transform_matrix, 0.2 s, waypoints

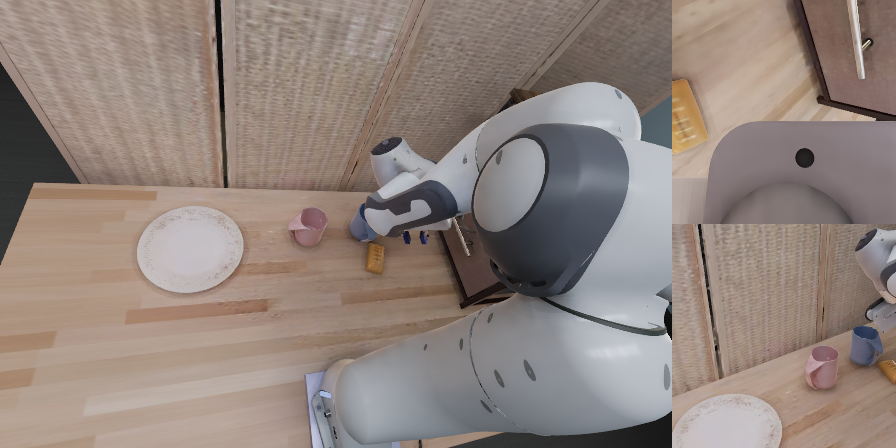R 336 -203 170, -32 -55 -77, -38 -67 64, 33. Camera -1 251 804, 49 -30 -82, -16 -95 26
matrix: 0.869 -0.376 -0.322 0.336 -0.495 -0.671 -0.552 -0.203 -0.008 0.639 -0.769 0.170; gripper: 0.033

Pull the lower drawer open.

matrix: 0.988 -0.097 -0.122 0.312 -0.156 -0.590 -0.793 -0.293 0.005 0.802 -0.598 0.173; gripper: 0.034
